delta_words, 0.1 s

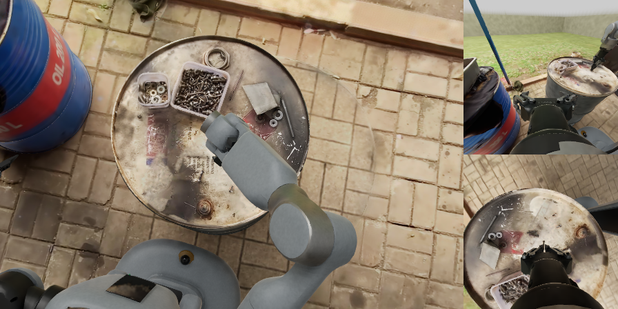R -16 1289 241, -2 100 1, -65 -1 -76, 5. L -585 1142 255, 52 57 63, 77 -1 -63, 102. Camera 1327, 0 98 19, 100 0 0

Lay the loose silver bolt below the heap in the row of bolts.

R left 19 up 2 near 22 cw 23 tipright 1 close 5
